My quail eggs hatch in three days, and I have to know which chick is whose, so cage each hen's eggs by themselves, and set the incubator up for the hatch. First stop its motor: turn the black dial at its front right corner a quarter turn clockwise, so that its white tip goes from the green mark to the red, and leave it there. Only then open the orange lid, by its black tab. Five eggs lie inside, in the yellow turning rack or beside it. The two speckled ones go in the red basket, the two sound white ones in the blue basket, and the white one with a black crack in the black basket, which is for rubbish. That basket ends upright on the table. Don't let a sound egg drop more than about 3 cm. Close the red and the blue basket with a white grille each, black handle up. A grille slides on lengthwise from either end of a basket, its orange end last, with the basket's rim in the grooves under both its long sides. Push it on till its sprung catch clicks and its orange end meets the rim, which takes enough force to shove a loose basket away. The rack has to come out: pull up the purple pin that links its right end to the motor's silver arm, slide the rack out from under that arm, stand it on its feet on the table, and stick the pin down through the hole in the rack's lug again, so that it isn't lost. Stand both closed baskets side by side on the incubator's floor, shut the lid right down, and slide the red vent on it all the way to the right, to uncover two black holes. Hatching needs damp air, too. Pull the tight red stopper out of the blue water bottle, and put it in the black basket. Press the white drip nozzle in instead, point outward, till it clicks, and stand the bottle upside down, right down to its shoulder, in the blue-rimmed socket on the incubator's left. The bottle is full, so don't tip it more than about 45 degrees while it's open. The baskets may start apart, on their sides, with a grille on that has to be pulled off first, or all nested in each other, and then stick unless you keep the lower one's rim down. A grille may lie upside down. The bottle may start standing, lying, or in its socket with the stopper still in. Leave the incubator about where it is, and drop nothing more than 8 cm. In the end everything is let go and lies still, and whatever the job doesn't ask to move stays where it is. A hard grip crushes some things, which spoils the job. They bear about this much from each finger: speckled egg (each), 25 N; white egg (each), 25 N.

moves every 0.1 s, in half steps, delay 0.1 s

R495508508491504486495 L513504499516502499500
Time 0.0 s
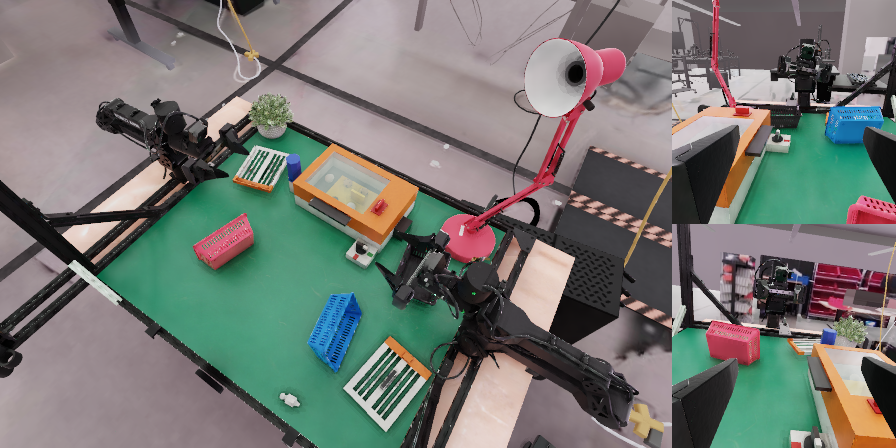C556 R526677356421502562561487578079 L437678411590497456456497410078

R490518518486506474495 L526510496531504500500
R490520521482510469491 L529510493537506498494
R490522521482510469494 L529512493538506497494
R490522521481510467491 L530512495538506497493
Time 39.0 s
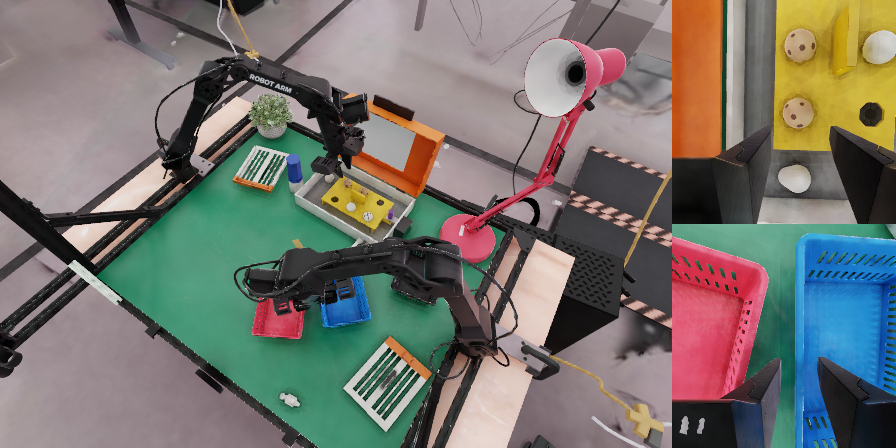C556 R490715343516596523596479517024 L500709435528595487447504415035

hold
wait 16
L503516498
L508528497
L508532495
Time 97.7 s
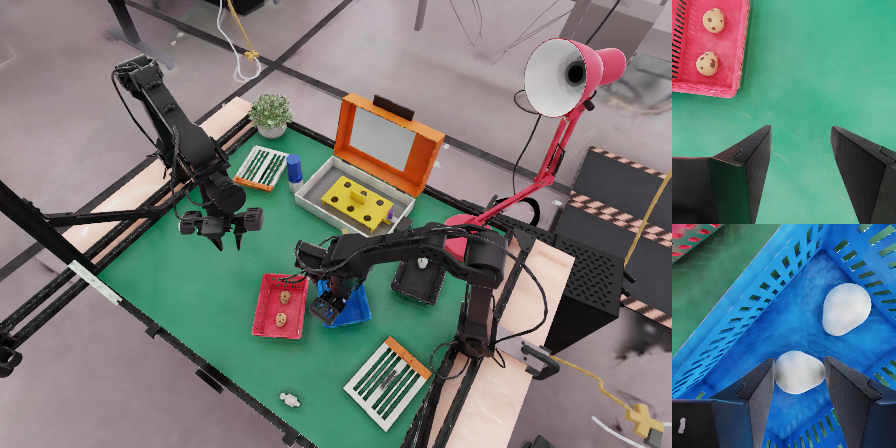C556 R502724347501600505558495581032 L434698368510593464401507492037

R502506499497500499514
R500502500500500500513
R500500500500500500509
hold
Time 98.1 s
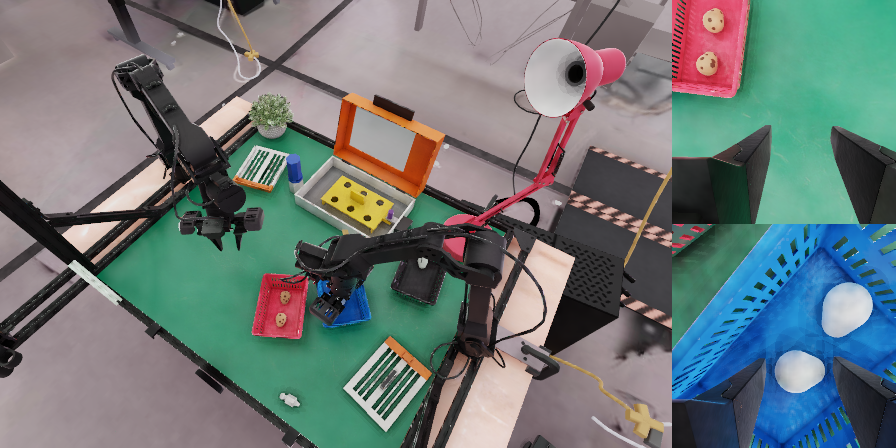C556 R502725347501600505559495581043 L434698368510593464401507492037

hold
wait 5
R503460498
R504422495
R511400507501506502500
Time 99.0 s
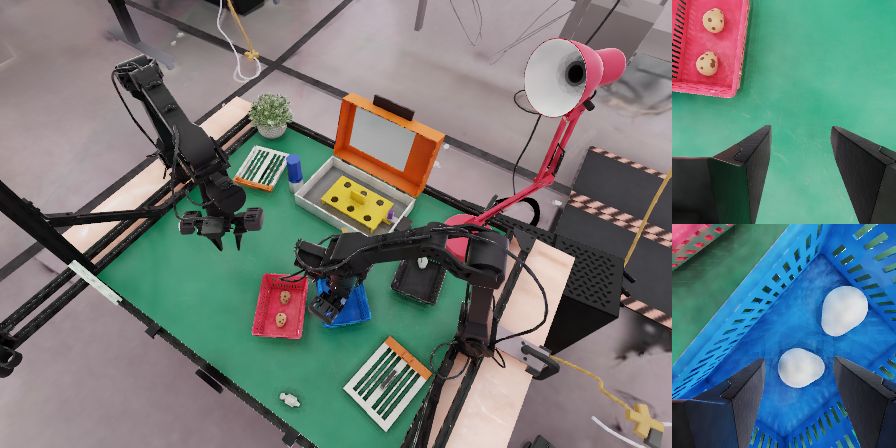C556 R501723347500600505559496581044 L434698368510593464401507492037

R520400520504510502500
R528434544509518506500
R536470557510524508500
R538492559509524506500
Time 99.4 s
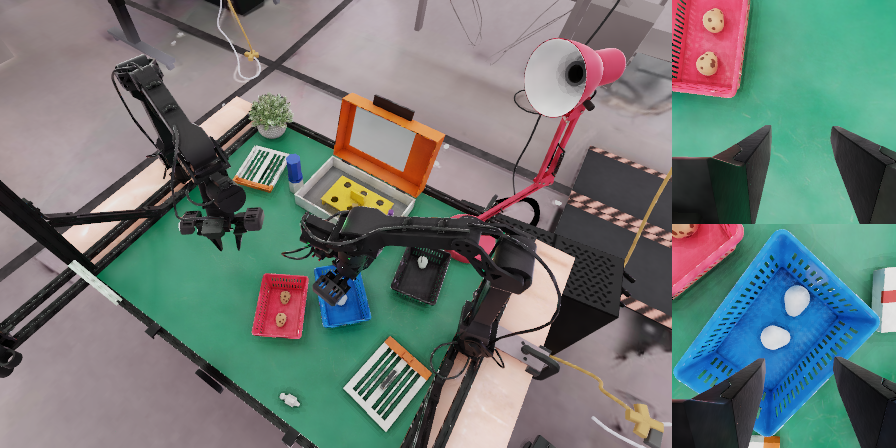C556 R506704352499600509565494576044 L434698368510593464401507492037

R538494559509524506495
R540498562511524507495
R536498560511524507500
R536500557510524508500
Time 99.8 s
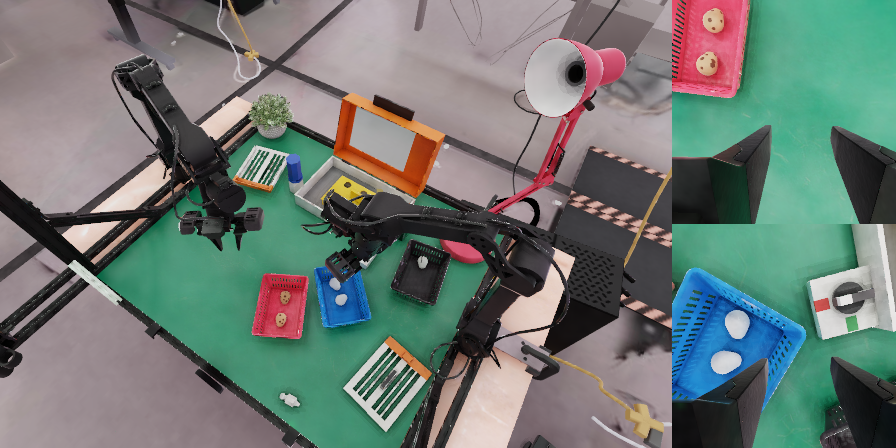C556 R513703365496599516577493563040 L434698368510593464401507492037

R538500559510526508500
R539500558510524508500
R538502559511524507495
R539506561511524507495
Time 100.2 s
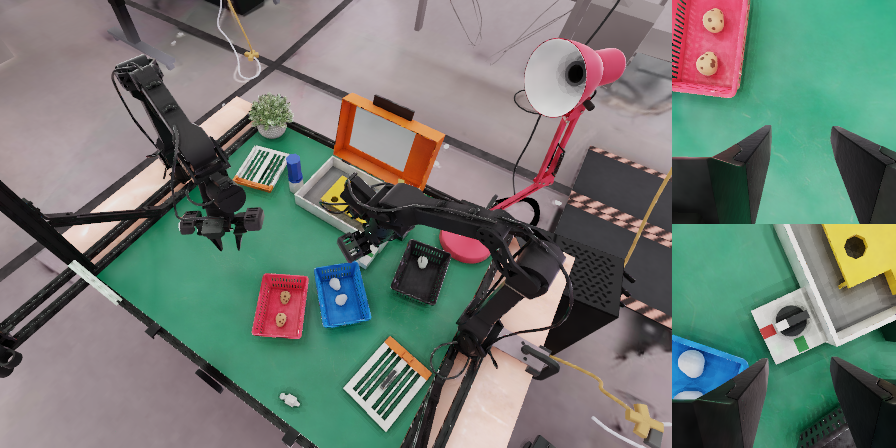C556 R521703376494597524587493548039 L434698368510593464401507492037

R538506559510524508500
R536508557510524508500
R535510556510522508500
R531512549509520506500
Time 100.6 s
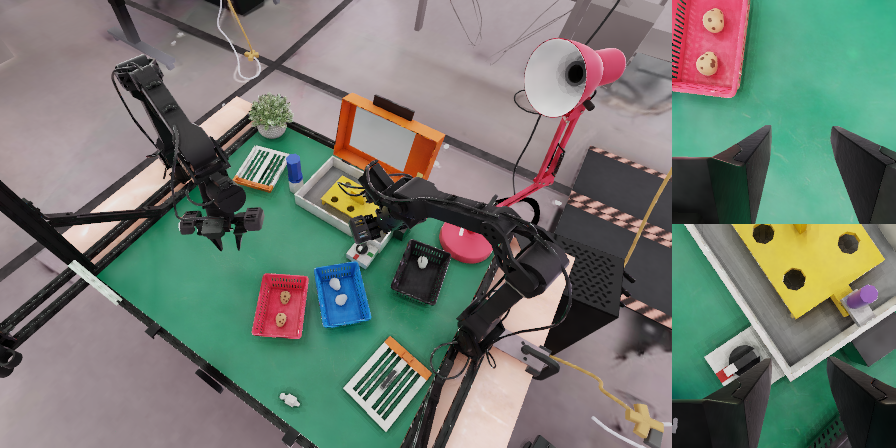C556 R528705388494594532594495533035 L434698368510593464401507492037

R523510535505516504500
R517508527504512502495
R516506525505510504495
R516506521504508502500
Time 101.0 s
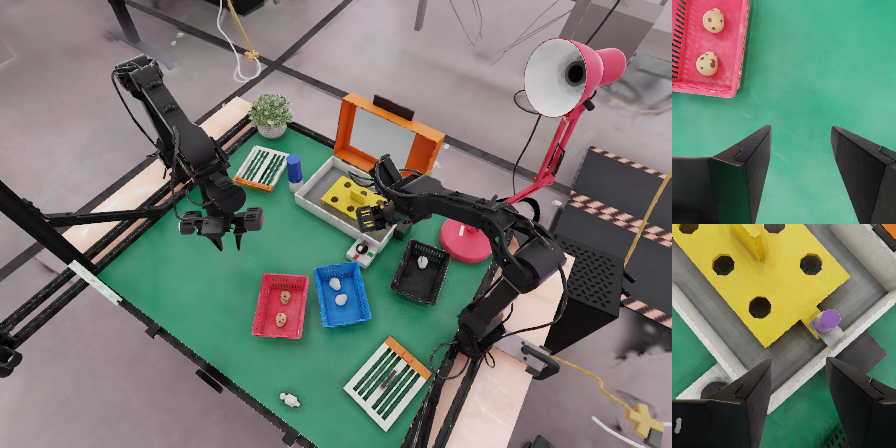C556 R532706395495593537597497523032 L434698368510593464401507492037

R512506516504508502500
R509504514501506502500
R508502512501504502500
R505502508501504502500
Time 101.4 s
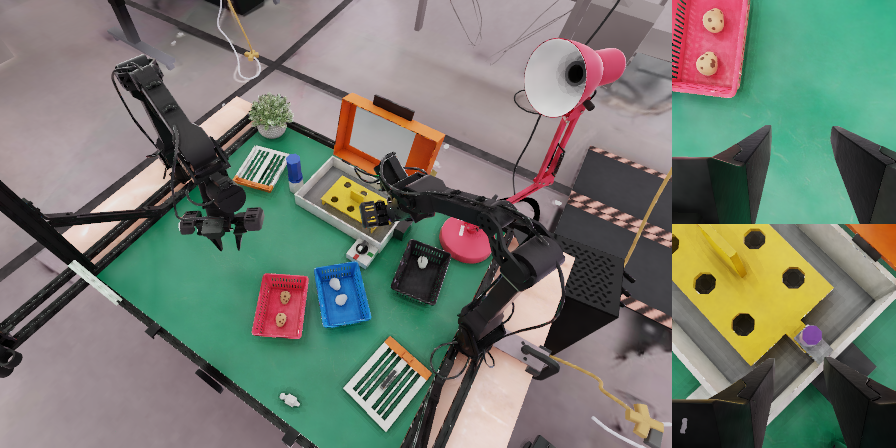C556 R535707398495592539598498518031 L434698368510593464401507492037

R505504508
R505504508501504502500
R507504507
R504502507501502502500
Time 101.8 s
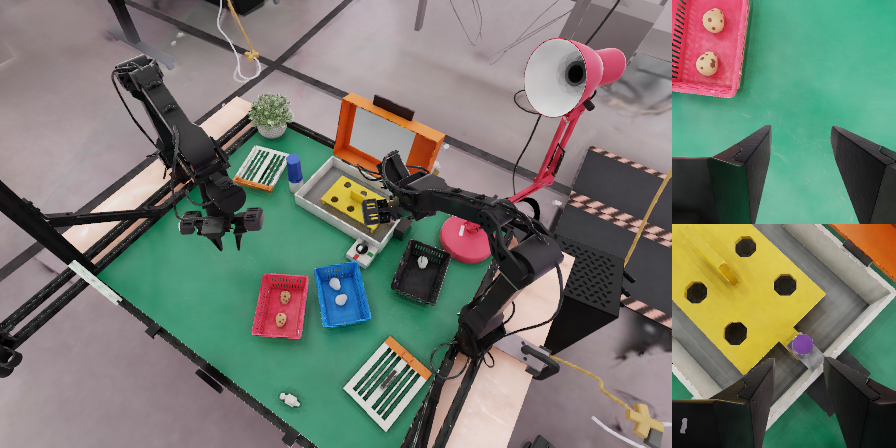C556 R536708400495591540599498515031 L434698368510593464401507492037

R502502503
hold
hold
hold
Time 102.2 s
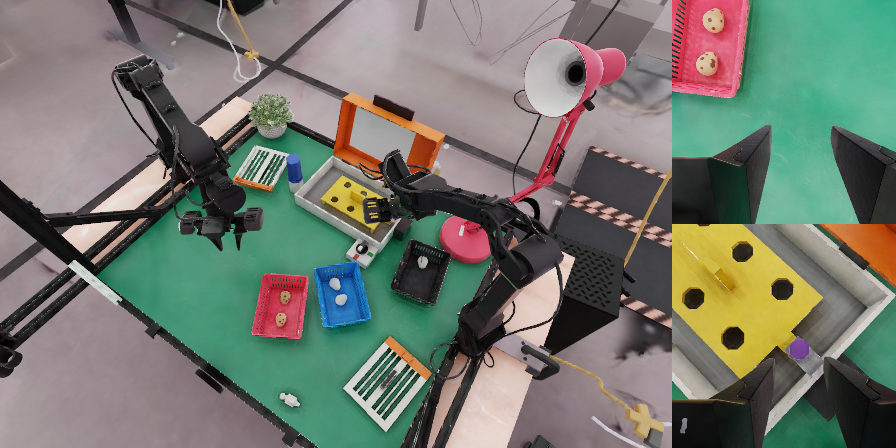C556 R536708401495591541599499514031 L434698368510593464401507492037

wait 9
R499512506502498499500
R499520513
R500522514500496500500
R499518510
R500514507
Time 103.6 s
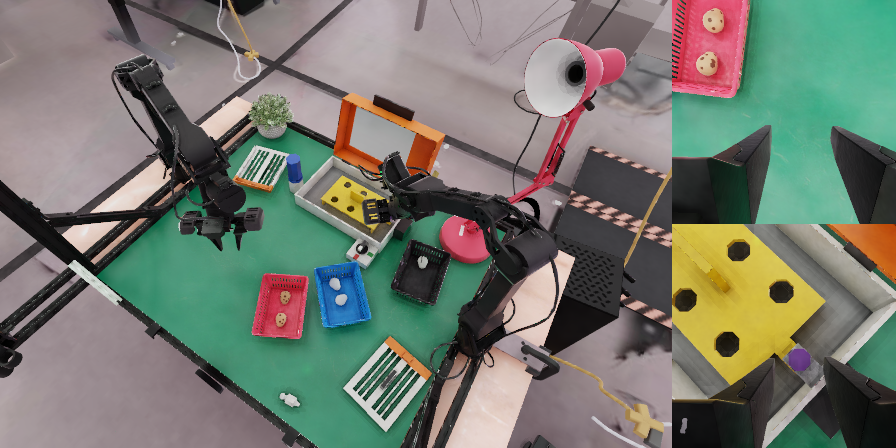C556 R536711403494591541599499516031 L434698368510593464401507492037

R502512506
R500510504
R499508506
R499510506
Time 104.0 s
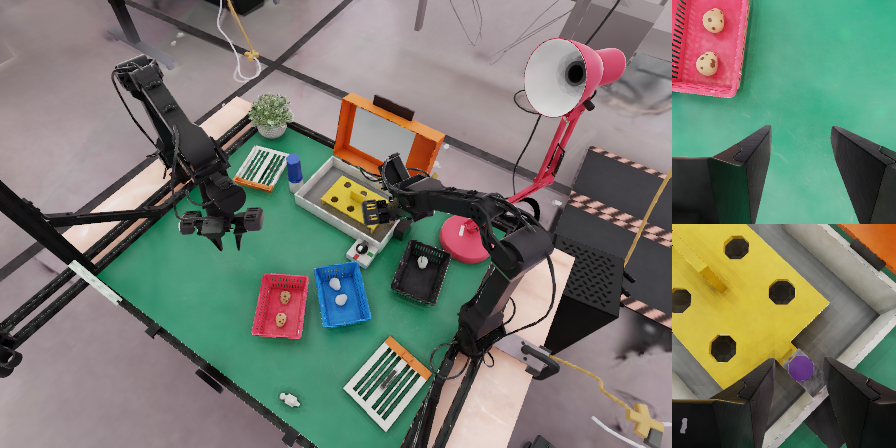C556 R536714404494591541599499517031 L434698368510593464401507492037

R500510504
R500506504
R498504501502498499470
R500502500502498499470
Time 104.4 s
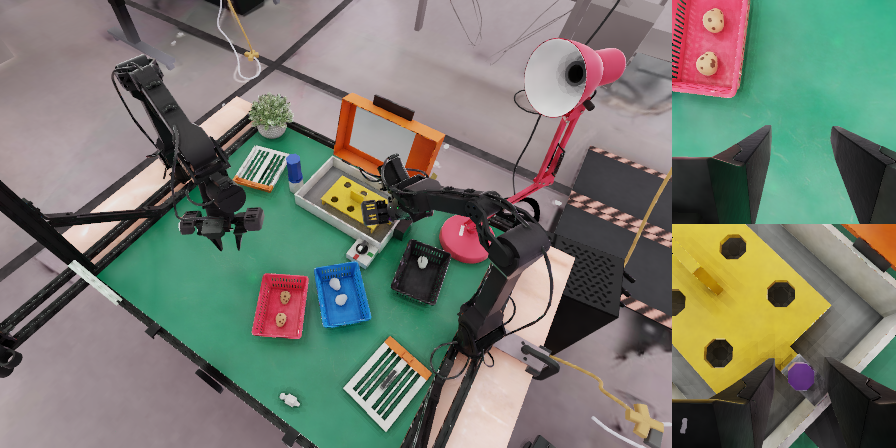C556 R536715405494591541599499516031 L434698368510593464401507492037

R500500500500500500482
R502502499499500498488
R500500500500500500488
R500498500500500500488
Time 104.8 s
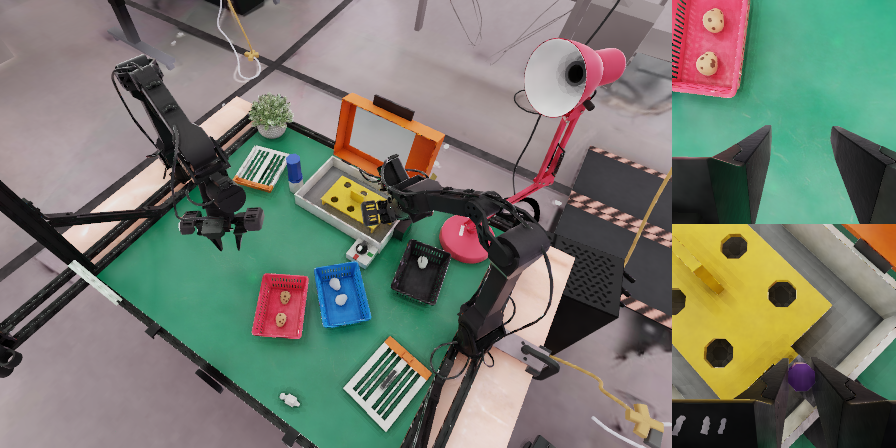C556 R536715405494591541598499517013 L434698368510593464401507492037

hold
hold
hold
hold
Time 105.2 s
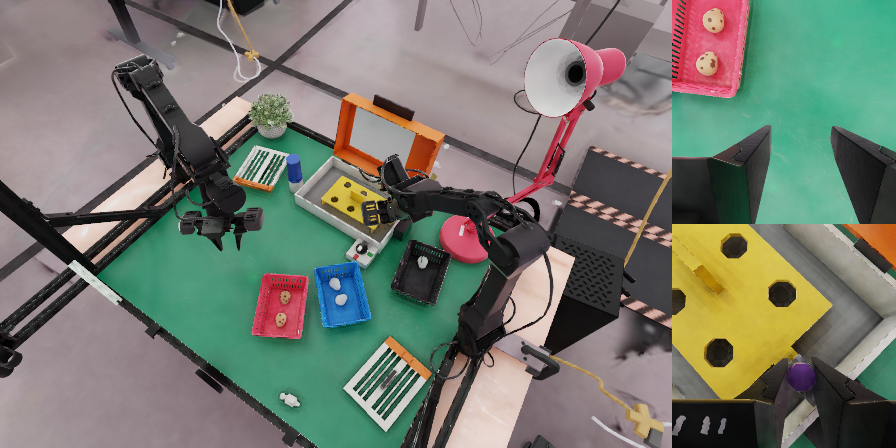C556 R536715405494591541598499517013 L434698368510593464401507492037

hold
R500488500 L522498517500494500500
R500478500 L547500537498484501500
R500478500 L546500535498484501500
R502474499 L546500535500484500500
R501468497 L551500539500482500500
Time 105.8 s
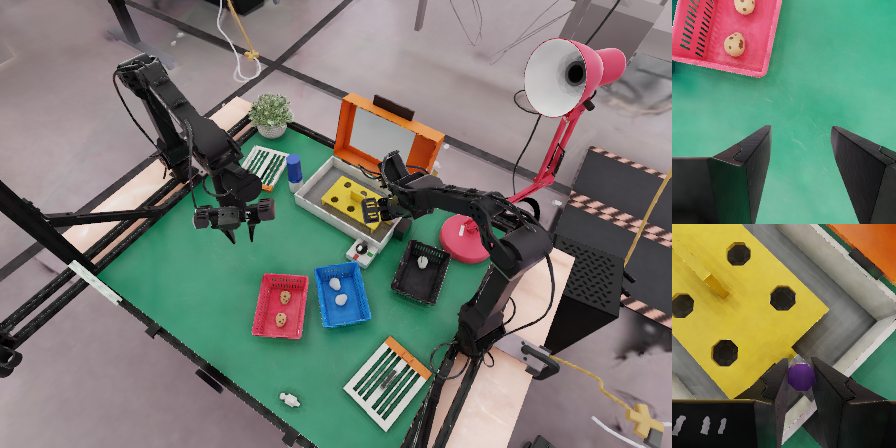C556 R536712405494591541598499517013 L441697373513593464402507483037

R501464497 L558498543498480501500
R511458484 L557500545498480501500
R522452467501502502490 L558500546498480501500
R526450460 L557500545500480500500
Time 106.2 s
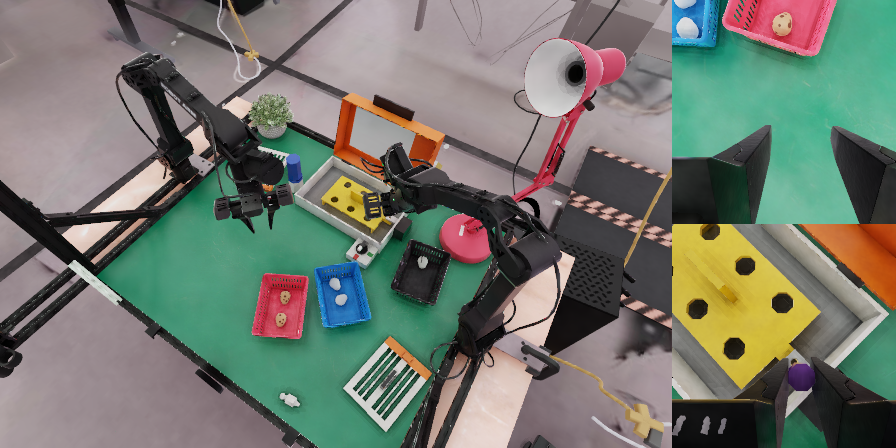C556 R536706403494591541598499517013 L451697380517592465404506471037

R524458463499502503490 L560500542500480500500
R522464467 L558502543499480503500
R521466470 L558504543498480501500
R514480481 L556506543498478501500
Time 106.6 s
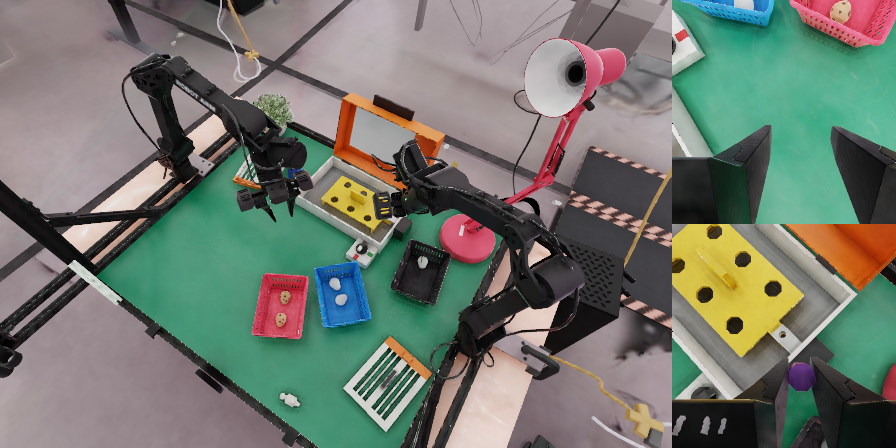C556 R541696396493591541599500516013 L464697390522592468410506456037

R505494492 L557508545500478500500
L558506543498480501500
L558508543498480501495
L558512543498480501495
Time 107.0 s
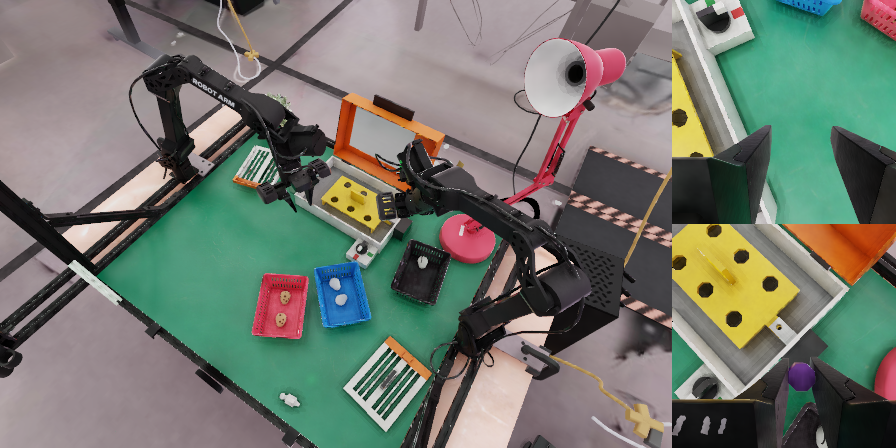C556 R543694394493591541599500516013 L474698397526592470416506445037

L556514543500480500500
L557514545500480500500
L558514546498480501500
L557516542498480501500
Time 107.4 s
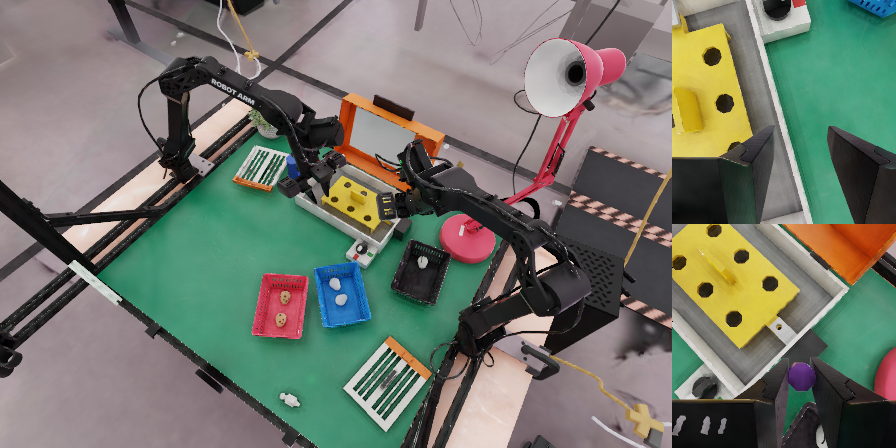C556 R543694394493591541599500516013 L486701407530592474426505433033

L557516542497478499500
L552514538499482498500
L543512534500484500500
L536510527500488500500
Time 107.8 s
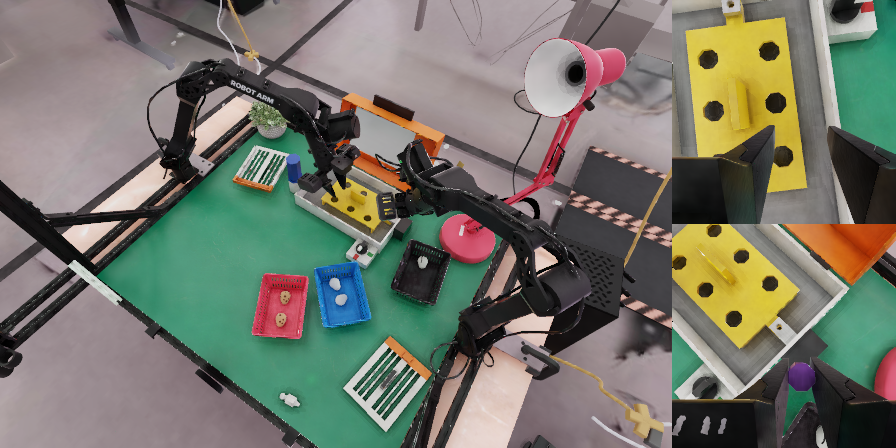C556 R543694394493591541599500516013 L496704413533591476435504424033

L527508521498490501500
L523508518498492501500
L519506514500492500500
L515506512500494500500
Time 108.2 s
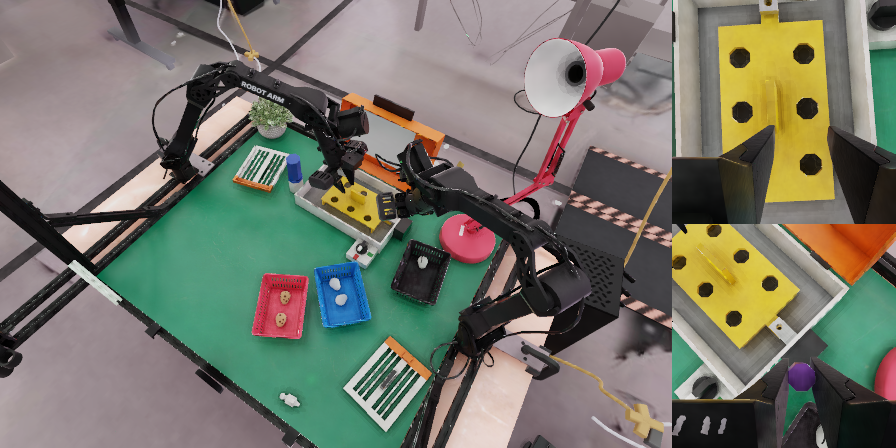C556 R543694394493591541599500516013 L502705418535591479440504420033

L512504511
L510504508501496502500
L509502506
L509504506498496501500
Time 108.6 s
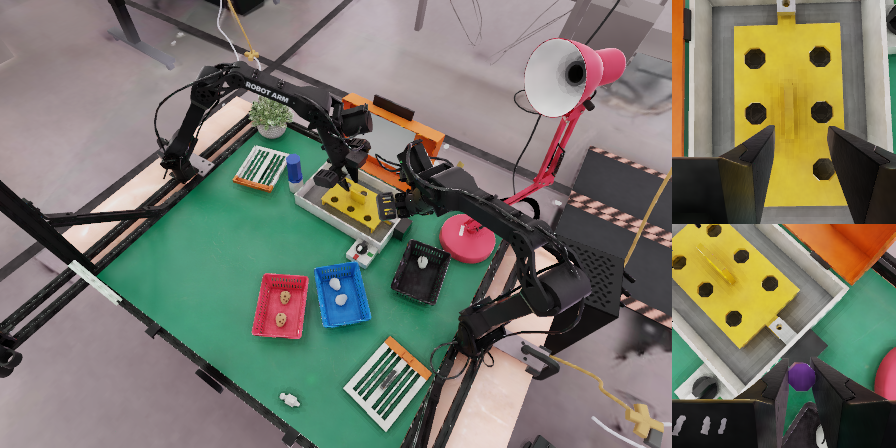C556 R543694394493591541599500516013 L505706420535591480443504418033

L507504507
L507506507500496500500
L505502504
hold
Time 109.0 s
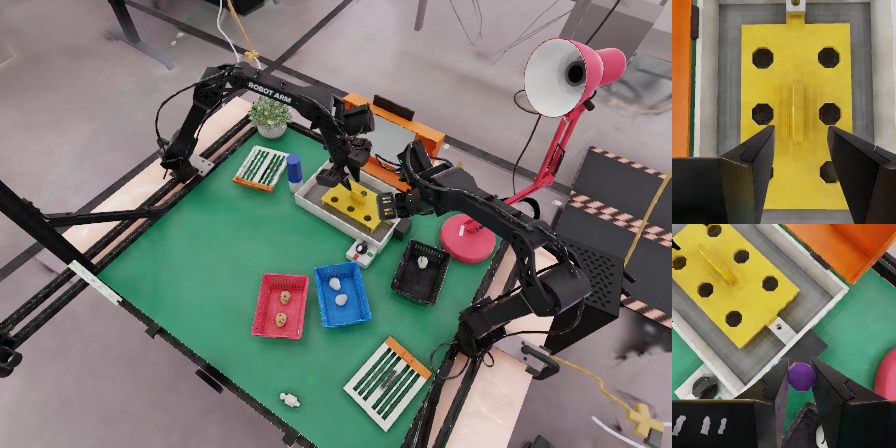C556 R543694394493591541599500516013 L506706421535591480445503417033

hold
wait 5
L506514494
L509528492
L512530492499500503500
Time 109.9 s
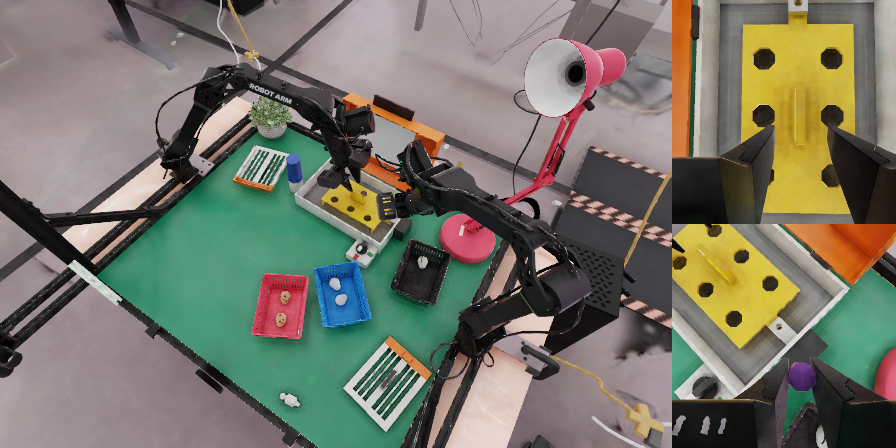C556 R543694394493591541599500516013 L507708421536591481445504416033

L508522495
L507516496
L505514497
L505514497
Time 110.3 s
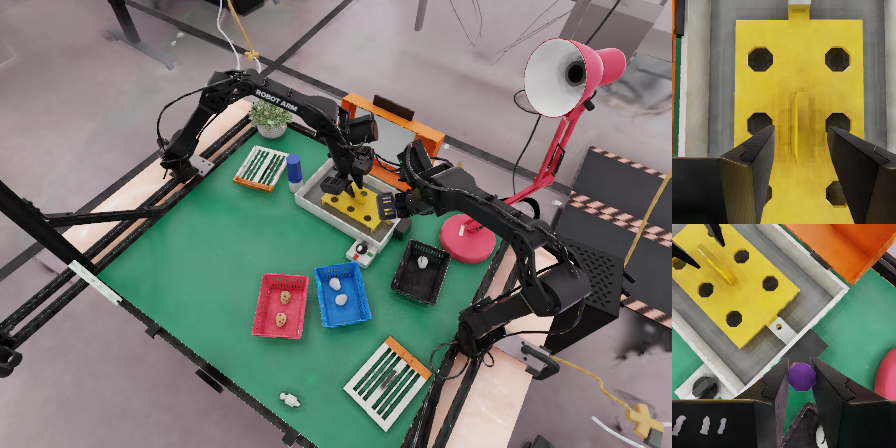C556 R543694394493591541599500516013 L509712420535592481445503416033

L505512497
L502510496
L505508497
L503508498
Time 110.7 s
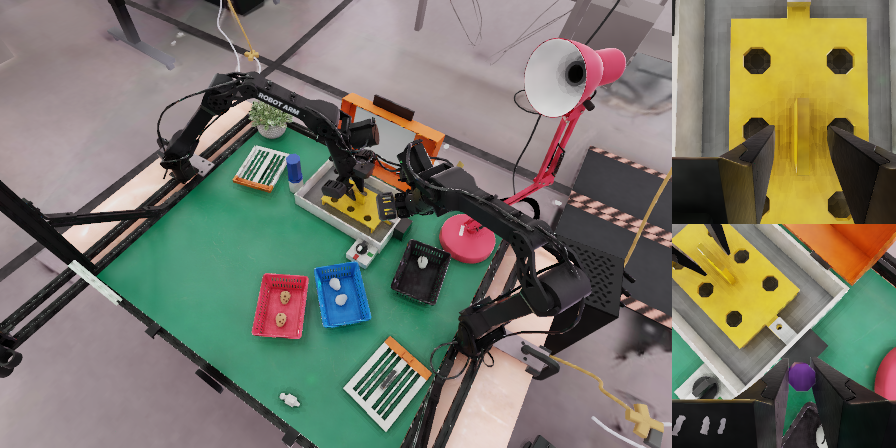C556 R543694394493591541599500516013 L509715419535592480445503417033

L503508498
L502504499500500500467
L502502499500500500467
L501500502500500500480
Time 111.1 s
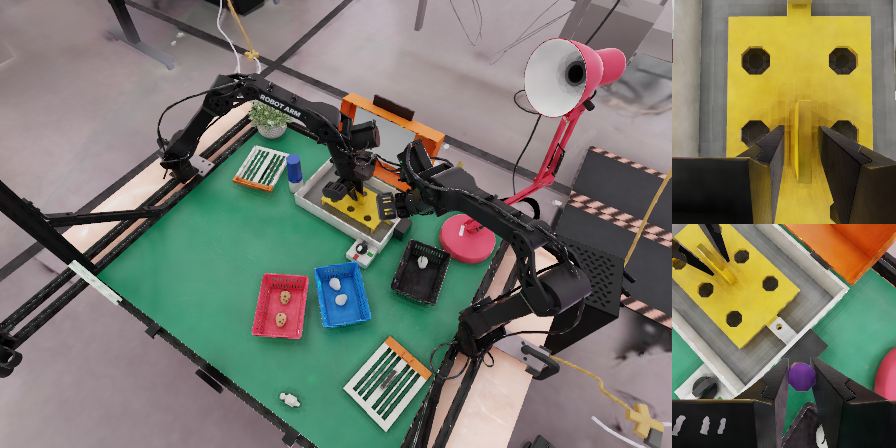C556 R543694394493591541599500516014 L510716419534592480445503417013

L500500500500500500494
L500500500500500500494
L500500500500500500494
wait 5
L488500508
L478500514
L472500520
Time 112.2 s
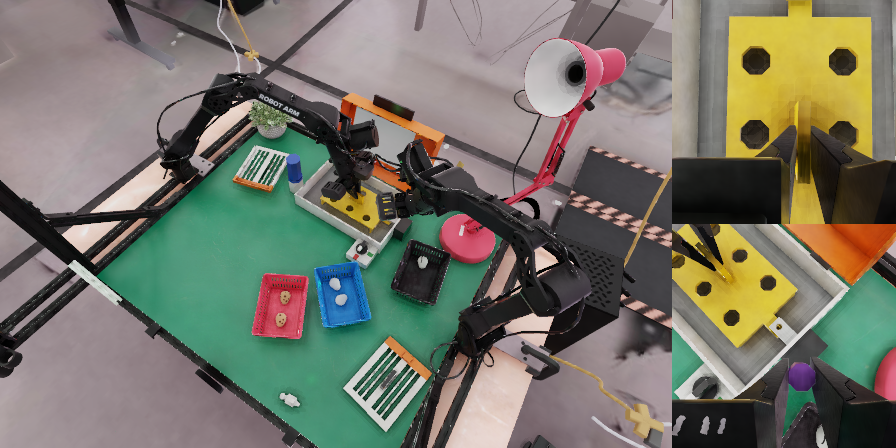C556 R543694394493591541599500516014 L508716419534592480445503416007

L472500520
L483468513
L492438505
L498438501
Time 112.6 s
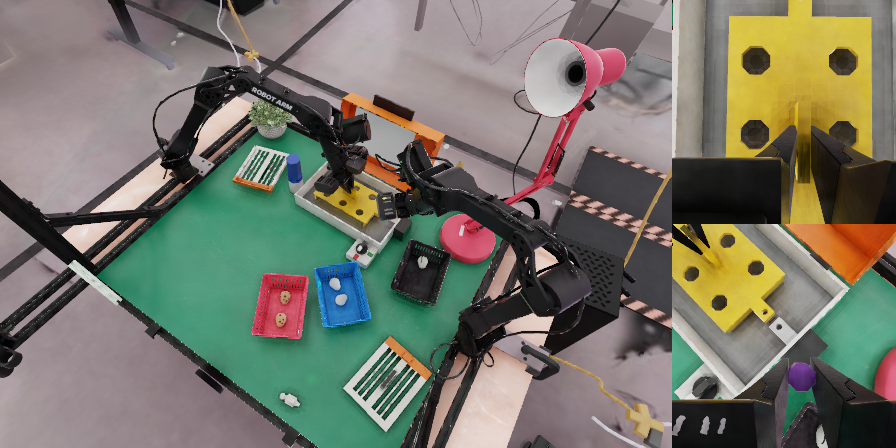C556 R543694394493591541599500516014 L504715423534592481446503416007

L489442493498498489494
L479438485494498480494
L480448487495498482494
L471460480492496477494
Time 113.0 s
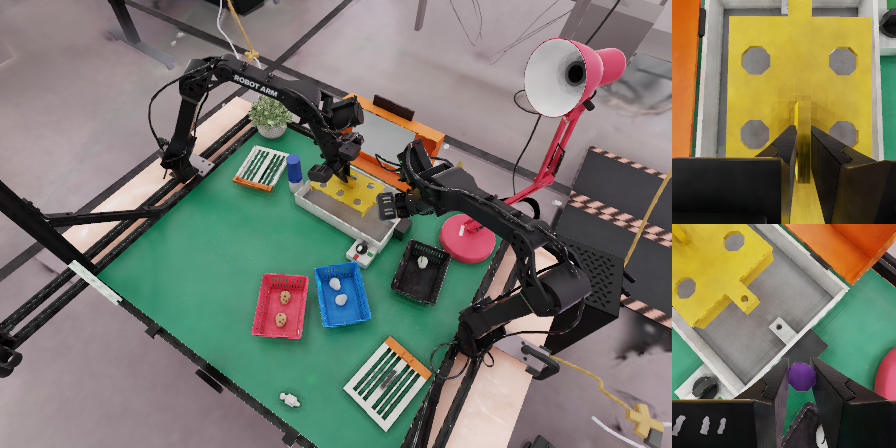C556 R543694394493591541599500516014 L502701421542589479446506416007

L457464473491494470494
L468474480493496478494
L463484476494496487494
L450490470492494491494
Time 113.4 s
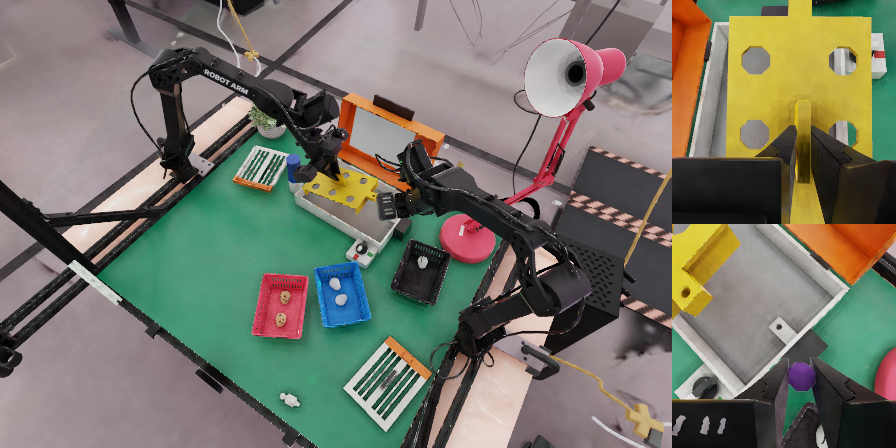C556 R543694394493591541599500516014 L495695417555580477450509414007

L439492460492494491494
L463492476494496494494
R474498504501492502490 L462498477494496499494
R449496509500484500490 L447500469493496500494
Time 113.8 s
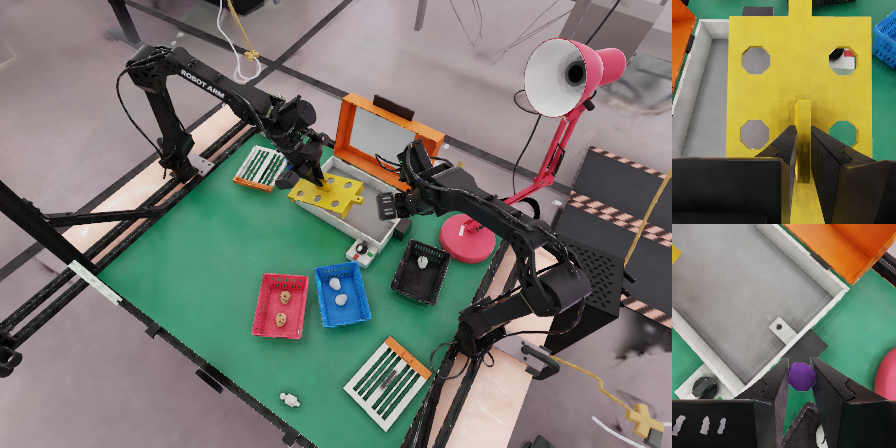C556 R542694394493591541599500517014 L485694411559577475453508412007

R434494511500480500490 L437502460491494501494
R457498506500488500490 L461500475494496499494
R454500503500486500490 L462500477496496500494
R439498505500482500490 L451504472495496503494
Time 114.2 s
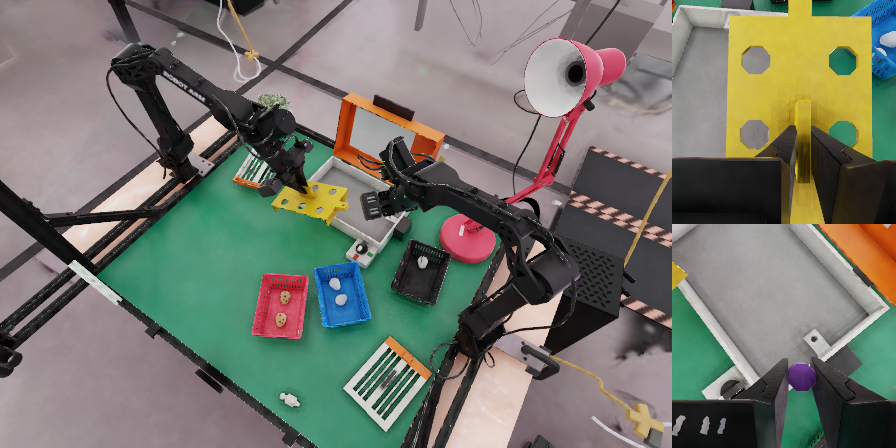C556 R532693396488591540596501527014 L475694404560576474456504410007

R423498506500476500490 L439508463492496505494
R446498504500484500490 L458504475495496503494
R448500500502484499490 L458504475495496503494
R435500499500480500490 L450504470493494504494
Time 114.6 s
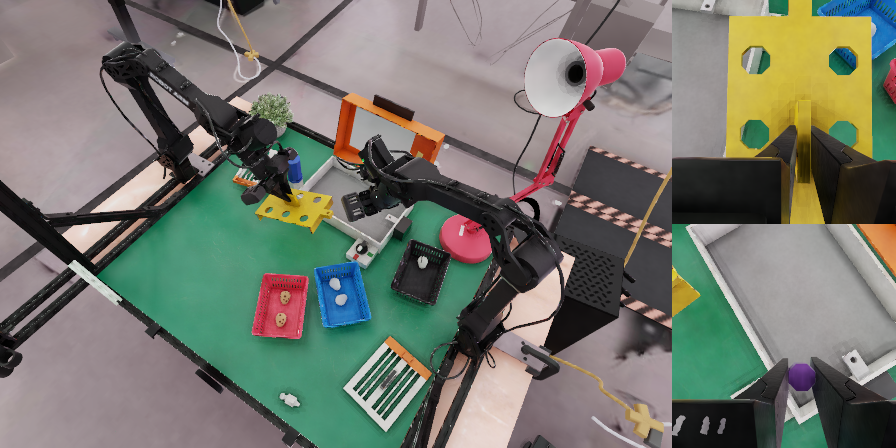C556 R521693396483591538592501539014 L466695399559576472458499409007

R423500499500478500490 L439506463492494505494
R448502500500484500490 L458504475495496503494
R449504494500484500490 L458504475495496503494
R438506492502482499490 L450504470493494504494
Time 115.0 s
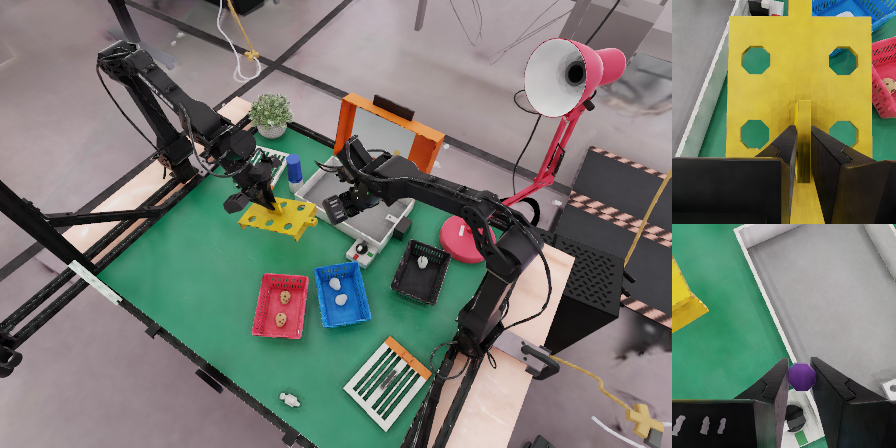C556 R508694396479591535586500551014 L456696392558577471462494408007

R423506487502478499490 L440508465493494507494
R447504491500484500490 L458506475494496506494
R450504489500486500490 L459504476495496503494
R440508484500482500490 L450504470495496503494
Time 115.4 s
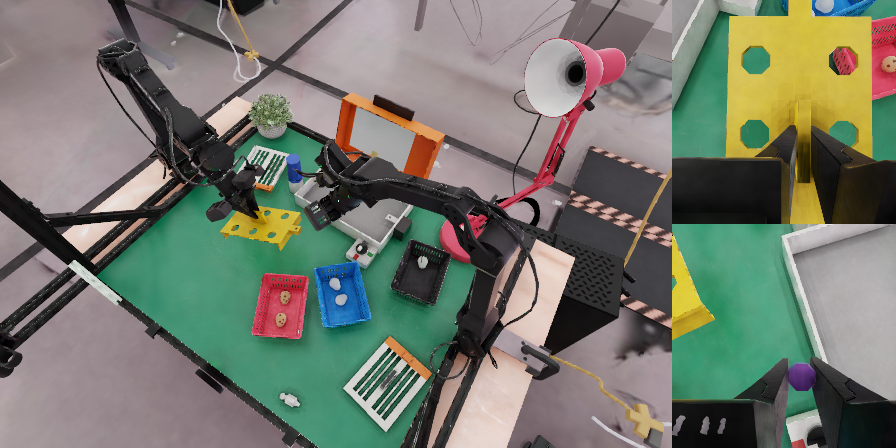C556 R495695394474591533579500561014 L446697386556578470465490407007

R428510480500478500490 L439508463494494506494
R449506487500486500490 L458504475496496505494
R450510482502486499490 L459506476498496504494
R442512475502482499490 L450510470497496507494
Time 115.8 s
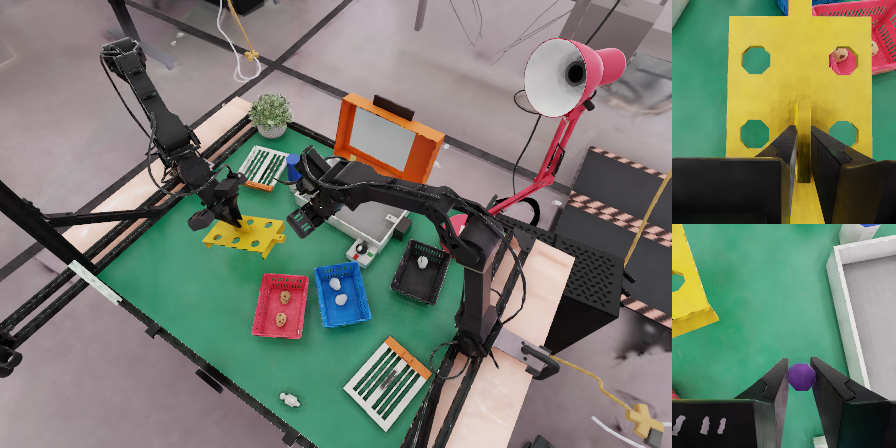C556 R484697391471591529571500570014 L436698380554578470468486406007

R432514472500480500490 L439512463497494507494
R452510481500486500490 L461508475498494504494
R454512477500486500490 L461512475502496506494
R445514469500482500490 L453518471505496508494
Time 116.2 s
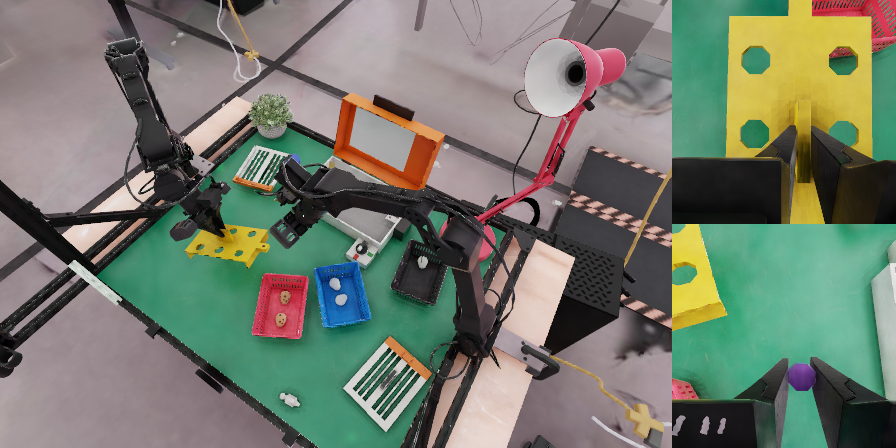C556 R473700386468591526563500578014 L426700375552580471472484405007

R435516461500480500490 L443522465506494510494
R455512474500486500490 L462516477504494507494
R458514472502486499490 L469518482510496508494
R450518466502484499490 L470526483515496509494
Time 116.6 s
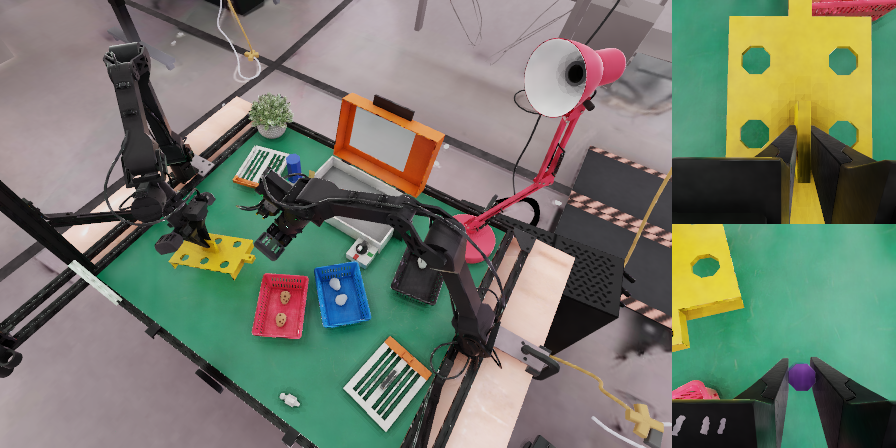C556 R463703380465591523554499584014 L417704369548584477476487404007

R443518458500482500490 L469528482518498510494
R457514470500486500490 L477522486514498508494
R481506488500494500490 L483524487511498507494
R496500498 L484528489511496507494
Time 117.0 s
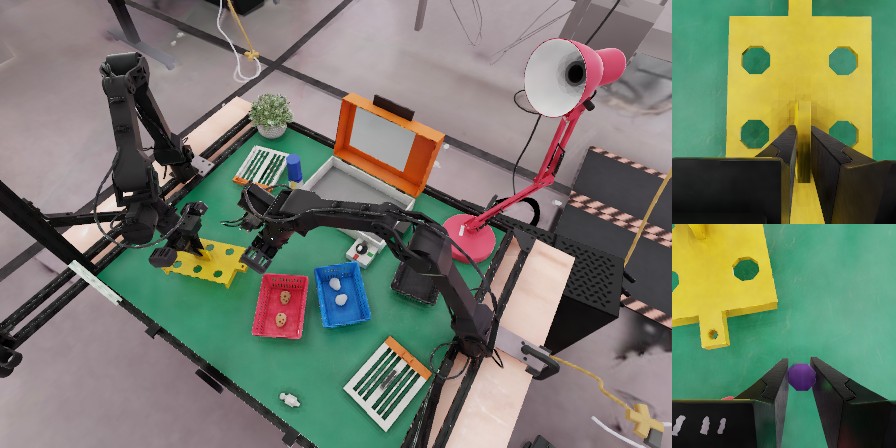C556 R454706374463591519545499589014 L412709367544589487478497403007

L485528491510498505494
L489522493508500505494
L492516495505500504494
L497512495
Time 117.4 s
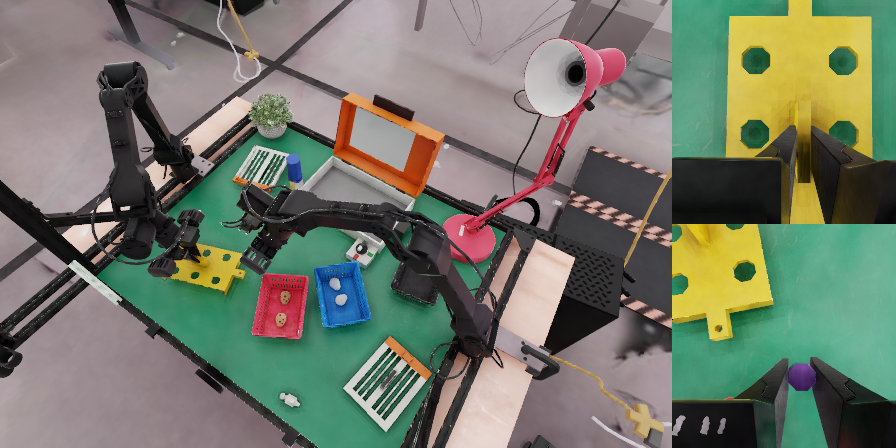C556 R454706374464591519544499590014 L409715365540591494479502402007

L499512498
L499512498
L500510500
L500510500
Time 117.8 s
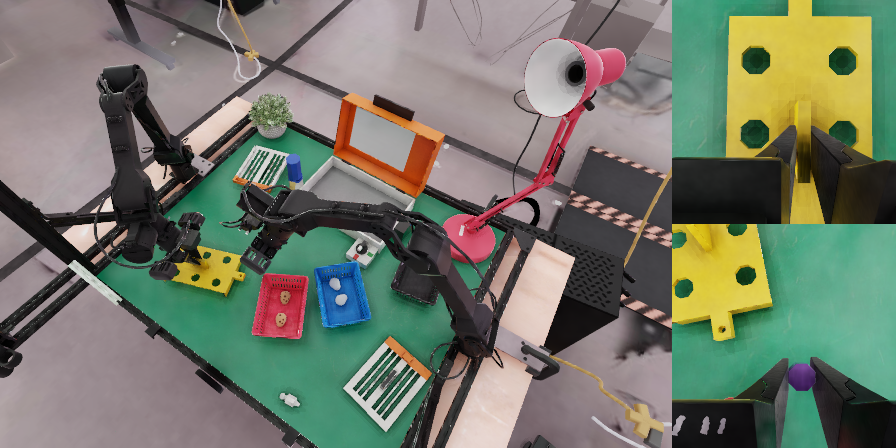C556 R454706374464591519544499590014 L409717365540592494479503402007

L502510499
L500510500
L500504500500500500524
L500502500500500500524
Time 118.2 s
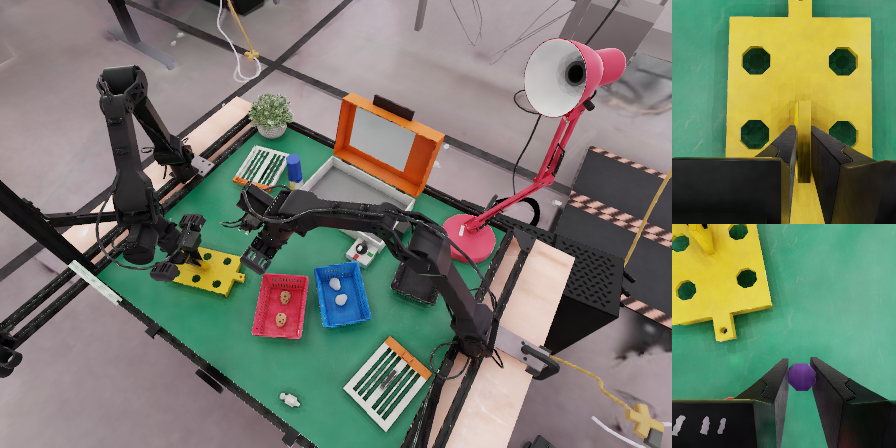C556 R454706374464591519544499590014 L409718365540592494479503402009

L500502500500498500519
hold
hold
hold
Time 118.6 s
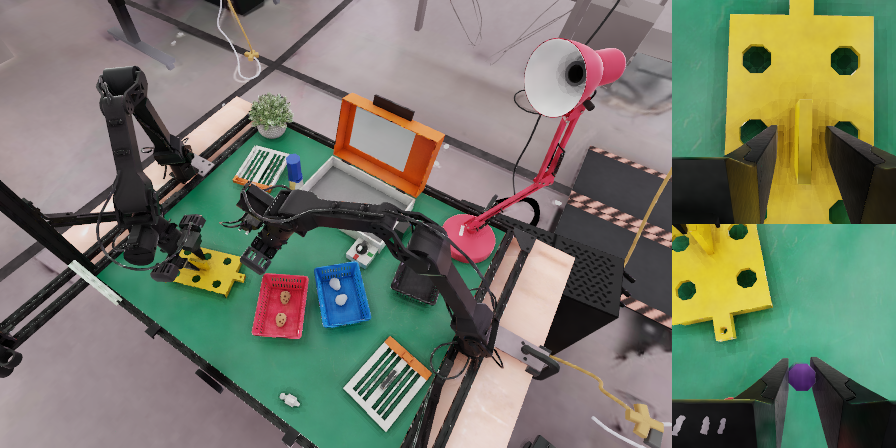C556 R454706374464591519544499590014 L409719365540592494480503402030

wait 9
R479510482500492500490 L490478504
R461516465500486500490 L482456505
R454518458500482500490 L479454504
R459516465503484501490 L486466504
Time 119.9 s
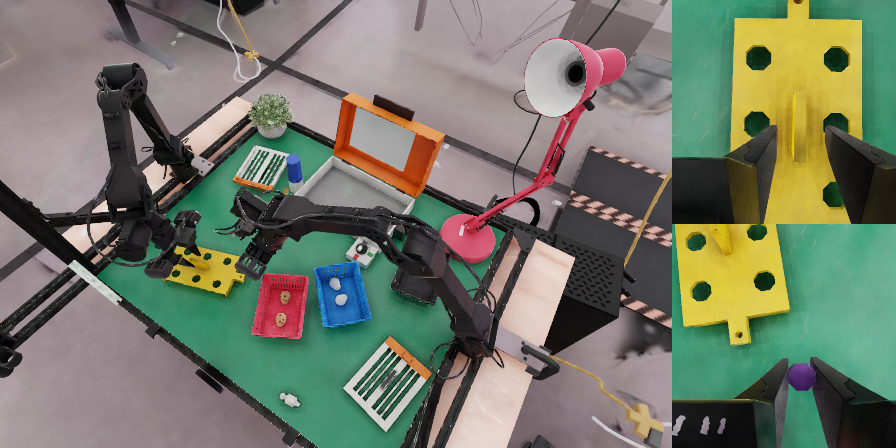C556 R450707371463591517541499591014 L407715365540592494480503402030

R467514471502488499490 L491476501
R474512478500492500490 L492480503
R484506486 L494488502
R489506490500496500490 L497494499
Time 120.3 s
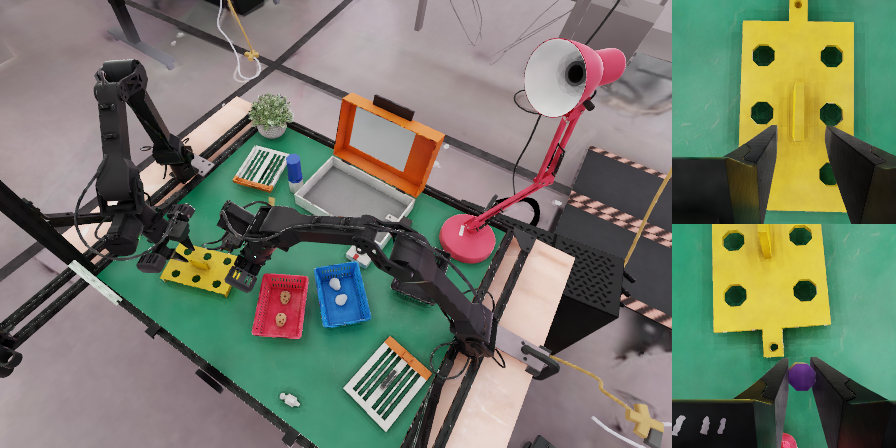C556 R443711364461591514532499595014 L405709366540592495480503402030

R488506489502494499490
R486504490
R489504490500496500490
R491504494
